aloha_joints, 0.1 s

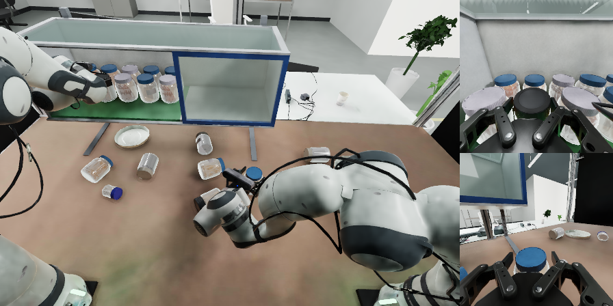R joints 79 52 -13 -93 -66 95 143, 453 -85 111, 80 -58 -15, -58 -81 0, 88. L joints -22 20 31 -106 -152 158 146, 785 624 344, 97 -1 -26, -1 -100 1, 87. Camera -144 34 822, 71 -1 -71, 2 -100 3
[-0.387, 0.343, 0.537, -1.853, -2.658, 2.753, 2.543, 0.99, 1.387, 0.916, -0.227, -1.619, -1.146, 1.660, 2.495, 1.00]

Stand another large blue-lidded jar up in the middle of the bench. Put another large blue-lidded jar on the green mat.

[-0.414, 0.191, 0.554, -2.014, -2.684, 2.739, 2.655, 1.00, 1.425, 0.837, -0.215, -1.633, -1.124, 1.604, 2.441, 1.00]
